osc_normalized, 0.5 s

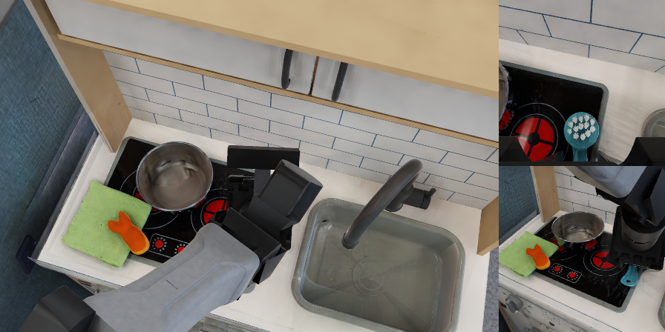R 394 -104 78, 57 16 -81, 25 -97 -2, 40. Camera 159 -163 823, 40 12 -91, 29 -96 0

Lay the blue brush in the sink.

[0.003, 0.007, 0.002, 0.009, -0.004, 0.005, 0.40]
